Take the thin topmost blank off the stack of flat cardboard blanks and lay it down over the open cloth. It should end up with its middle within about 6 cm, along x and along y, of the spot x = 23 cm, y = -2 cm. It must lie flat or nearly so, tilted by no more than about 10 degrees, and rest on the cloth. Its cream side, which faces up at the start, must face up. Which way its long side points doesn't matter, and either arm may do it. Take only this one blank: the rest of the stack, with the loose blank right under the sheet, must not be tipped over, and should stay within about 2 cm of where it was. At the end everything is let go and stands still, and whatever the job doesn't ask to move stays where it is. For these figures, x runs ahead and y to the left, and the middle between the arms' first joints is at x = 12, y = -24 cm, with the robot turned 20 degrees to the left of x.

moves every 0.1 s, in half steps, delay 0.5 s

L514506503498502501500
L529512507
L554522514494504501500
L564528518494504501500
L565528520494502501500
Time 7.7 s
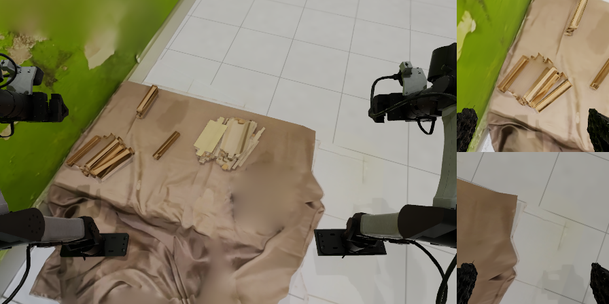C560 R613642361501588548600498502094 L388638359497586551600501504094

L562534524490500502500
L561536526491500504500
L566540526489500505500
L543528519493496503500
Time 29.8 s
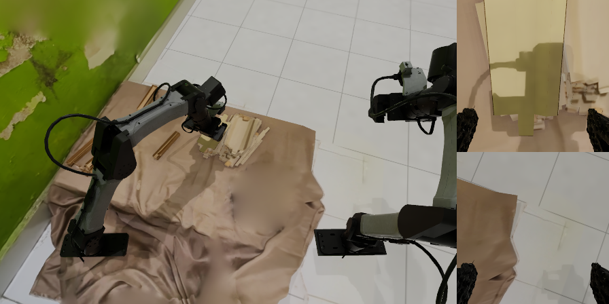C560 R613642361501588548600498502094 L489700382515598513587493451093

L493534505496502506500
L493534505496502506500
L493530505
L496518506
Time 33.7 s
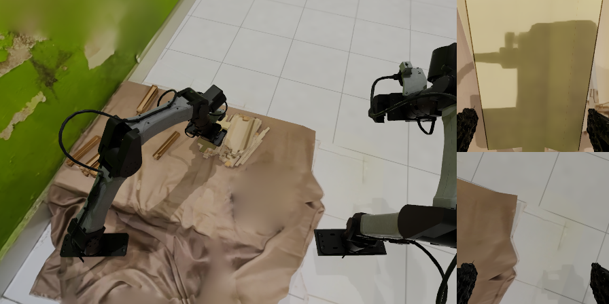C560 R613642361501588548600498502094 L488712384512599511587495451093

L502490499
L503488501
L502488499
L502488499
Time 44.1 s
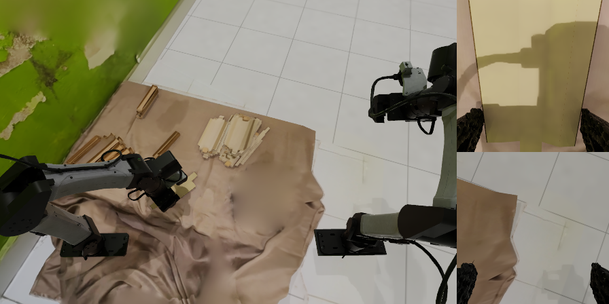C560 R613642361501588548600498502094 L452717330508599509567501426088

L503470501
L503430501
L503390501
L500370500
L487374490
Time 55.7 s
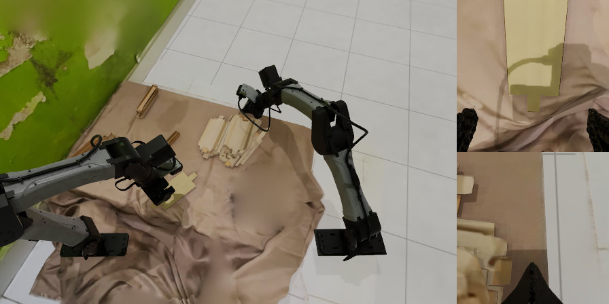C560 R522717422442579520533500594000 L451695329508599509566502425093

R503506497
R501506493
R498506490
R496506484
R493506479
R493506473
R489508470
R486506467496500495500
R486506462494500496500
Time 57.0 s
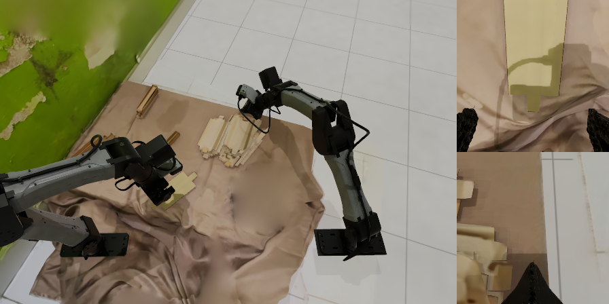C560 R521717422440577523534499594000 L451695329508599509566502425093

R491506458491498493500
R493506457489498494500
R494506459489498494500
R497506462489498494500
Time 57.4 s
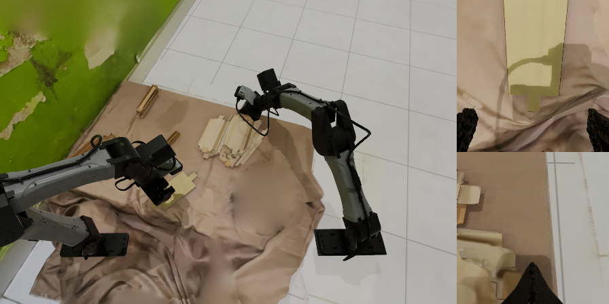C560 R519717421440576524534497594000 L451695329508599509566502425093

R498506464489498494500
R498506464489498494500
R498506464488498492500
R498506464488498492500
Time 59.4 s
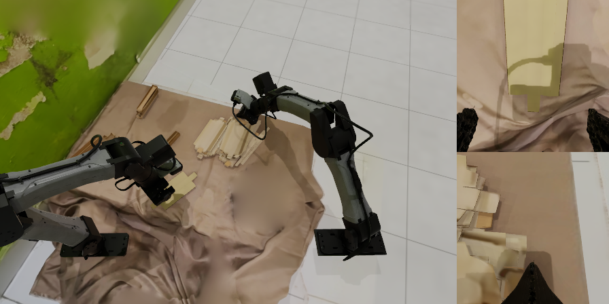C560 R517717415441578522533499594000 L451695329508599509566502425093

R505504502
R505504502
R505506502
R505504502
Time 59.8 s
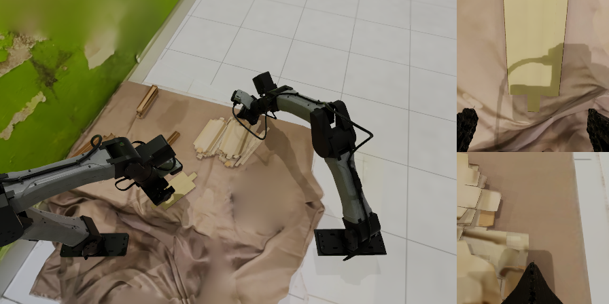C560 R517717415441578521533500594000 L451695329508599509566502425093

R505504502
R510502509
R513500516
R523488527
R530476544
R544454553509502505500
R560432559514502507500
R566424559519502509500
R563418556522502510500
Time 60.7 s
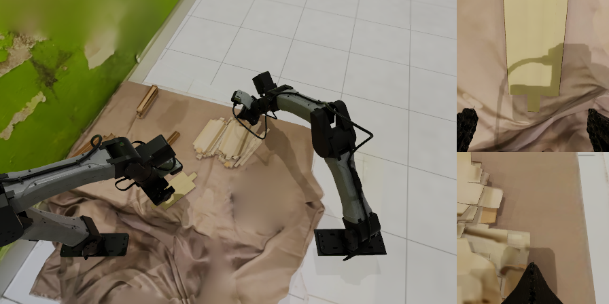C560 R517717413443580518533502594000 L451695329508599509566502425093

R551412552526500511500
R535408551529498512500
R518406553532498515500
R511404556535498516500
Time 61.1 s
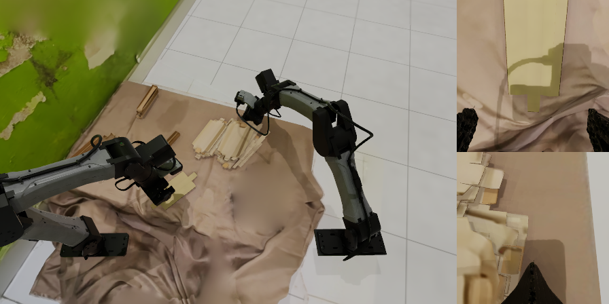C560 R523717412445583511533509594000 L451695329508599509566502425093

R510402559538498517500
R511400563538498518500
R512400564538498518500
R512400564538498518500
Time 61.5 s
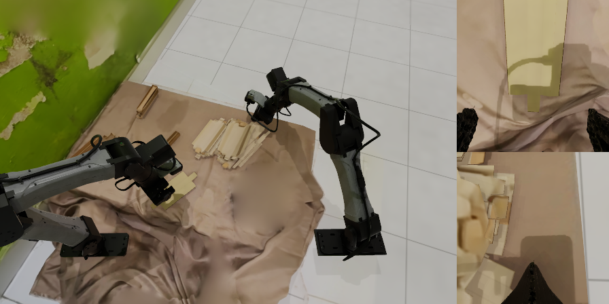C560 R532717411448585507534513593000 L451695329508599509566502425093

R507404562538498518500
R499406564538498518500
R492406564538498518500
R491408567538498518500
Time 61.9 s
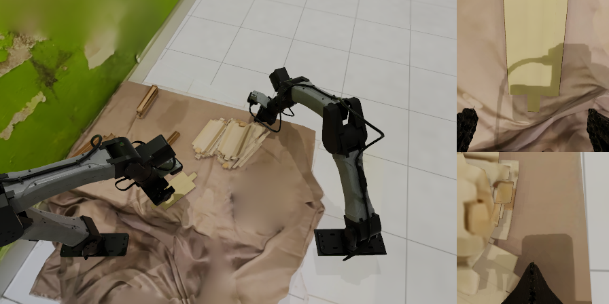C560 R535717409449586506534514593000 L451695329508599509566502425093

R491408567538498518500
R491408567538500518500
R490414563536500519500
R489432557530500515500
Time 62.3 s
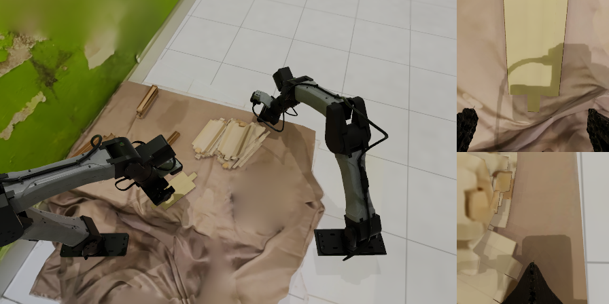C560 R537716409449586506534514593000 L451695329508599509566502425093

R485460547524498511500
R485484537518498507500
R488494529515500505500
R492500523510500502500
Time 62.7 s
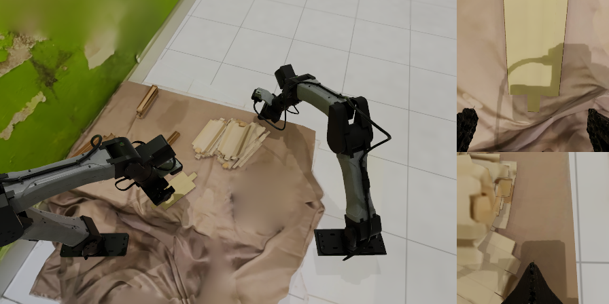C560 R538709411446584511534510594000 L451695329508599509566502425093

R493504514
R497506508
R499510503
R500514500
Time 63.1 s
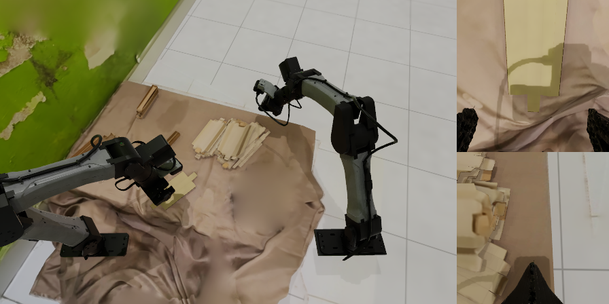C560 R537704415443580517533504594000 L451695329508599509566502425093

R501516497
R501516497
R503516497
R503516497
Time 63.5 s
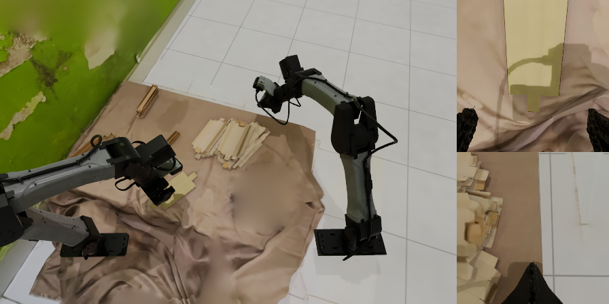C560 R536702417442579520533500594000 L451695329508599509566502425093

R503512497
R501508497
R501504497
hold
hold
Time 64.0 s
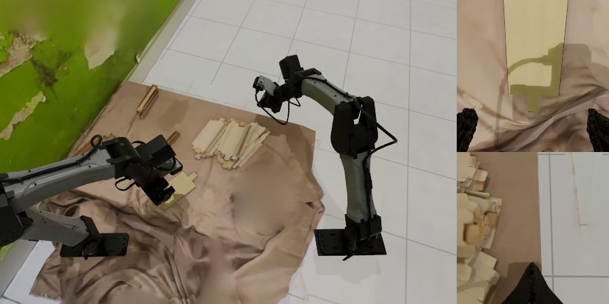C560 R536703418442579520533501594000 L451695329508599509566502425093

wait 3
R507492497
R512482493
R530458483500504500540
R545432472499506498540
R570400455497518497540
R587366443498528496540
R567384452501524497540
R569392447500534496527
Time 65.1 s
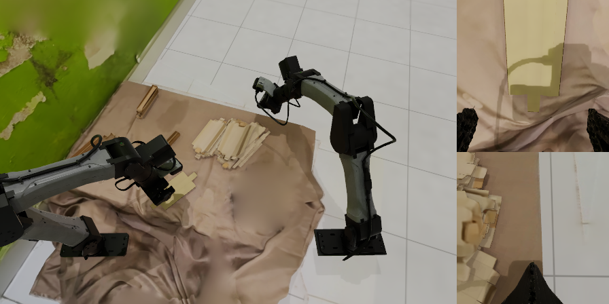C560 R536704417442579519533501594008 L451695329508599509566502425093

R577412437492542492511
R594422421485552491500
R607408424490558491500
R602414428492556491500
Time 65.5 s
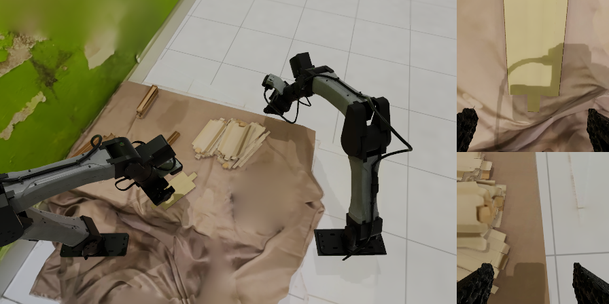C560 R545694413445580522540502592075 L451695329508599509566502425093

R592430430492550491500
R582450432490546491500
R583464430488542492500
R587464428488542492500
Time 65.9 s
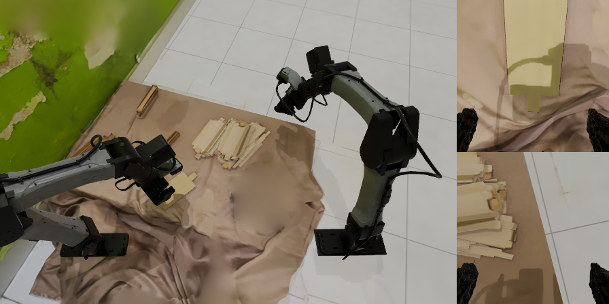C560 R556681405452582530556502583093 L451695329508599509566502425093

R583462430491538493500
R566466439493532494500
R556474443493526494500
R550484448493522494500
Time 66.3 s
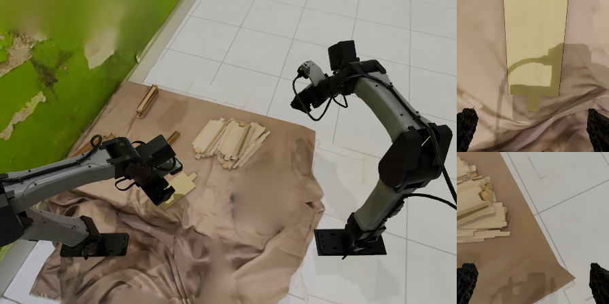C560 R568670398462584539573501568093 L451695329508599509566502425093

R549488451494518496500
R543486453496516495500
R537484458498514496500
R529486461498512496500
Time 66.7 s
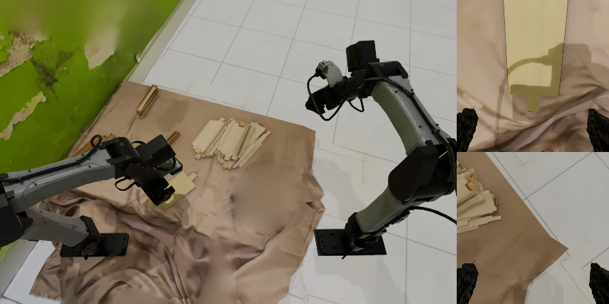C560 R579664391471586542584501555093 L451695329508599509566502425093

R527488462498512496500
R528490464498510496500
R528490464498510496500
R526488465498510496500
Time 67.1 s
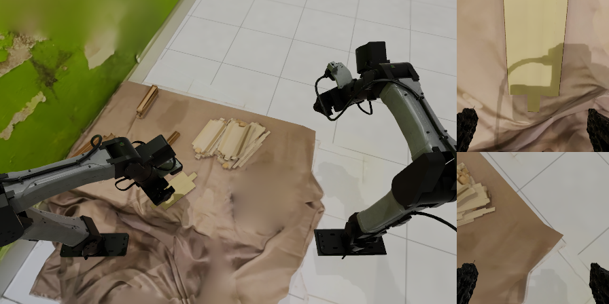C560 R584663388474587542587501550093 L451695329508599509566502425093

R521490467499508498500
R515490470499506498500
R512492473501506497500
R511492474
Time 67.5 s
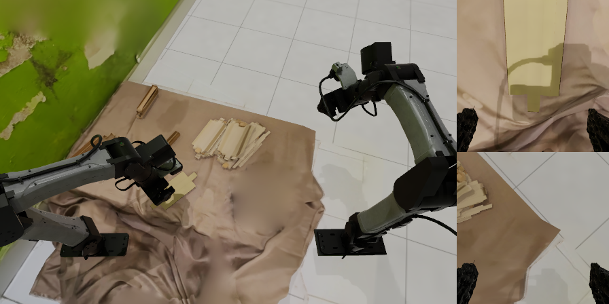C560 R587662386476587542588501547093 L451695329508599509566502425093

R511492474
R510490476
R509490481
R506494489
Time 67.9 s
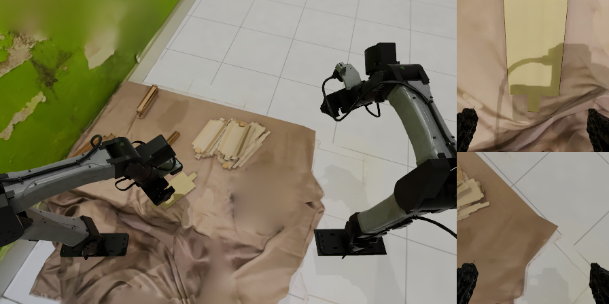C560 R589661385477588542589501545093 L451695329508599509566502425093

R504504494
R501508497
R502506499
hold
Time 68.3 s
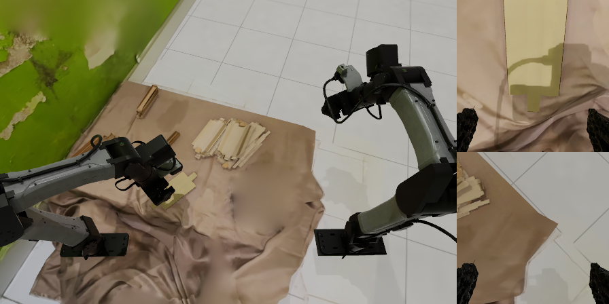C560 R589660383478587543589500545093 L451695329508599509566502425093

hold
hold
hold
hold
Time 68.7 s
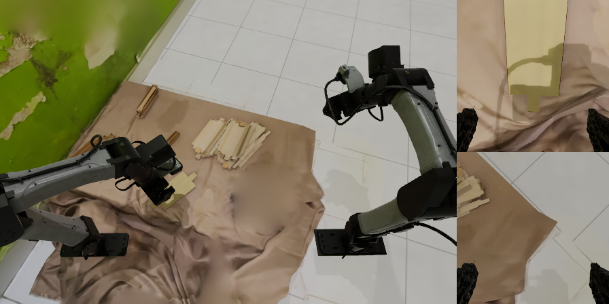C560 R590660381479587543590500544093 L451695329508599509566502425093

hold
hold
hold
hold
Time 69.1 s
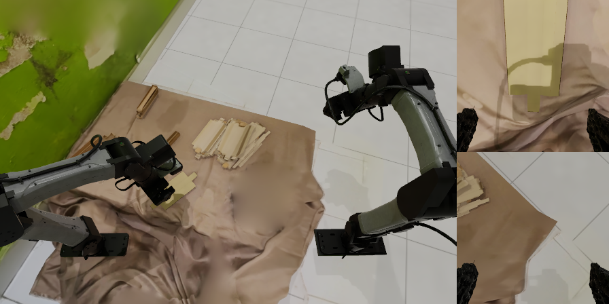C560 R590660381479587544590500544093 L451695329508599509566502425093

hold
hold
hold
hold
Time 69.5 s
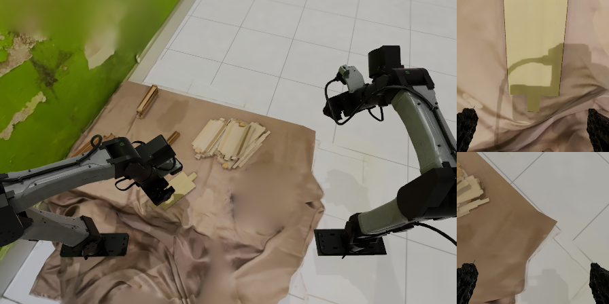C560 R590660381479587544590500544093 L451695329508599509566502425093

hold
hold
hold
hold
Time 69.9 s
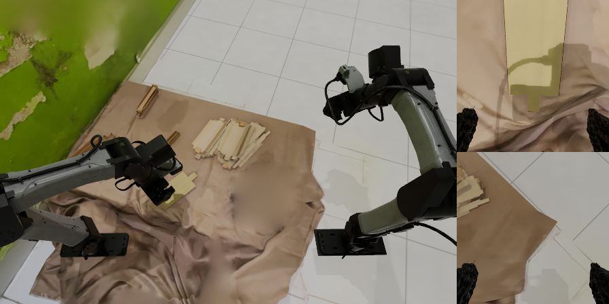C560 R590660381479587544590500544093 L451695329508599509566502425093

done
